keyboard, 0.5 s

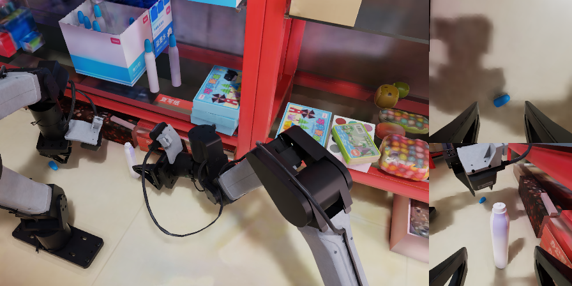R -163 649 546, -90 22 37, 38 1 92, 68. L -367 661 580, -11 98 16, 5 16 -99, 46. Camera 736, 0 74 68, 100 0 0

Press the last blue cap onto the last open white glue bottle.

L> a29 f16 s3 k8 e6 j9
